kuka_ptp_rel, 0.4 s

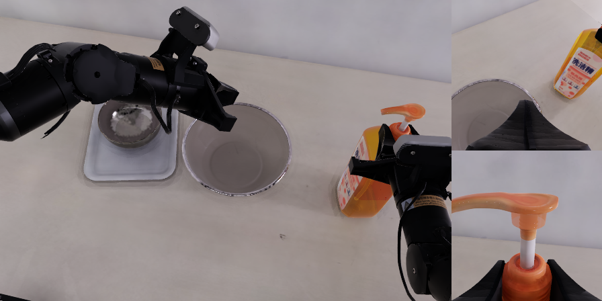R joints 13 82 -25 -6 -42 4, 386 -256 227, 97 13 -19, 13 -99 0, 34. L joints -29 90 -75 -28 34 24, 355 10 295, 48 -61 -63, -67 -72 19, 0. Camera 18 -56 730, 49 10 -87, 20 -98 0

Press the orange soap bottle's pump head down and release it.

R: PTP_REL {A1 -0.84, A2 -3.72, A3 1.70, A4 -11.03, A5 0.47, A6 7.70}
R: GRIP(0.0)
L: PTP_REL {A1 -4.68, A2 3.91, A3 -7.16, A4 -5.49, A5 -0.42, A6 9.44}
